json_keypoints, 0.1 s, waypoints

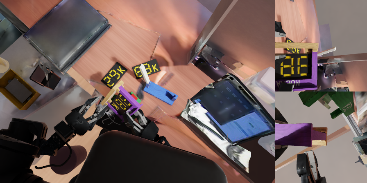R 211 74 132, 52 81 28, -80 34 49, 34. L 203 184 165, 87 -42 -26, -46 -88 -13, 33. Camera 154 28 853, 19 6 -98, 31 -95 0
{"right": {"points": [148.4, -22.5, 98.3, 232.2, 65.1, 119.1, 189.1, 83.4, 145.7]}, "left": {"points": [98.1, 234.5, 195.8, 190.4, 161.0, 161.5, 214.9, 207.3, 168.7]}}

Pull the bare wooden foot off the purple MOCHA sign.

{"right": {"points": [147.7, -22.2, 98.3, 218.2, 71.0, 127.6, 202.2, 77.8, 137.5]}, "left": {"points": [124.0, 222.1, 187.3, 216.4, 148.4, 153.2, 241.1, 195.5, 160.7]}}
